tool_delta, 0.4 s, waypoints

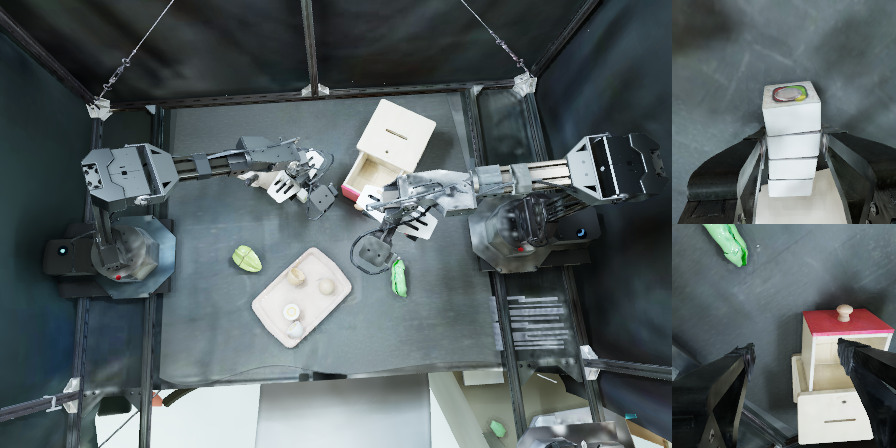R 116 834 212, 1 100 1, -87 0 49, 62. L -101 1004 346, 0 100 0, -69 0 -73, 37. Camera 1030, 0 97 24, 100 0 0

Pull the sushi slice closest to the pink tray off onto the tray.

R500500500500500500500 L512500442509506496483
